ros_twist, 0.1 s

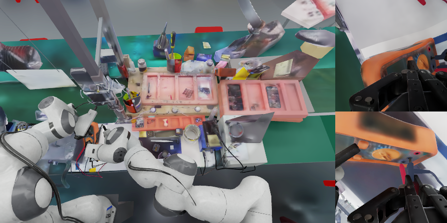R 311 427 71, 22 72 -66, -71 -35 -62, 8. L 395 409 113, -11 -15 -98, -93 36 5, 0. Camera 75 -38 1141, 40 0 -92, -3 -100 -1

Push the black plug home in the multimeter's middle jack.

right_twist: {linear: {x: 0.002, y: -0.004, z: -0.004}, angular: {x: 0.00, y: 0.00, z: 0.00}}
right_gripper: {position: 0.000}
left_twist: {linear: {x: 0.000, y: 0.000, z: 0.000}, angular: {x: 0.00, y: 0.00, z: 0.00}}
left_gripper: {position: 0.000}
